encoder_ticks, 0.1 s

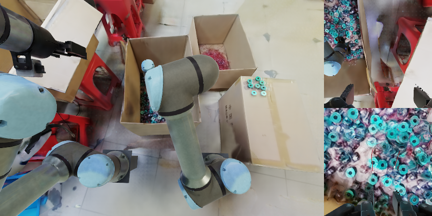R joints 113 -37 95 -149 -91 -92, 550 107 218, 1 -1 -100, -90 -43 -1, 30. L joints 72 -126 113 -103 -82 -14, 375 325 796, 45 2 -89, 2 100 3, 87. Camera 68 5 1151, 33 2 -94, 3 -100 -1
3329,1627,3124,355,1013,998,30,2869,618,3333,873,1120,1892,87

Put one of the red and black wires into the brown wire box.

3339,1729,3054,327,1024,943,31,2869,618,3333,873,1120,1892,87
